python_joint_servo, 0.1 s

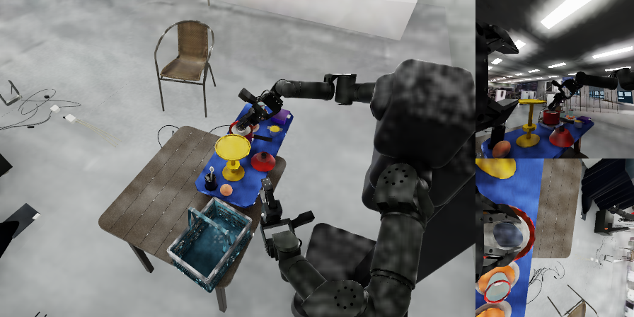R joints -48 -37 46 -80 -81 51 -35, 629 -216 247, 66 8 -74, 12 -99 1, 45. L joints -50 84 -93 -120 -33 -8 45, 380 175 378, 58 -79 18, 9 -16 -98, 82. Camera 228 750 1192, 26 -60 -75, -92 -39 0
right.servo_j([-0.842, -0.640, 0.801, -1.399, -1.420, 0.882, -0.612])
right.gripper.move(0.045)
left.servo_j([-0.868, 1.466, -1.628, -2.096, -0.570, -0.136, 0.790])
left.gripper.move(0.082)

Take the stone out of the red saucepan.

right.gripper.move(0.000)
left.servo_j([-0.876, 1.474, -1.621, -2.085, -0.621, -0.149, 0.821])
